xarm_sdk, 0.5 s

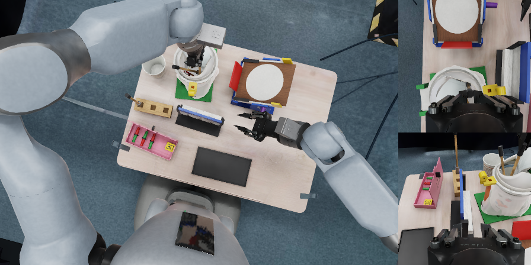R 384 -67 221, 7 67 -74, 100 -9 1, 34. L 526 100 274, 0 -14 -99, -100 0 0, 13. Camera 273 36 1138, 4 1 -100, 26 -97 0
right.set_servo_cartesian([383.8, -67.2, 221.1, 179.5, -42.0, 85.0])
right.set_gripper_position(277)
left.set_servo_cartesian([525.6, 100.0, 274.1, -179.9, -8.0, -90.0])
left.set_gripper_position(106)

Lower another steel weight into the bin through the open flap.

right.set_servo_cartesian([383.7, -67.1, 221.2, 179.4, -42.0, 85.1])
right.set_gripper_position(281)
left.set_servo_cartesian([526.9, 100.3, 257.0, -179.7, -7.8, -90.1])
left.set_gripper_position(0)
